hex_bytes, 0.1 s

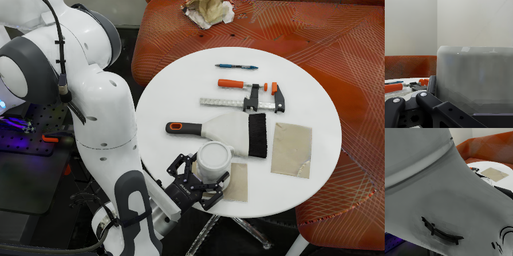R 58 839 476, 71 -25 65, 67 0 -74, 87. Camera 931, 0 82 57, 100 0 0

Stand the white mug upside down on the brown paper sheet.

8008008008008008007AB
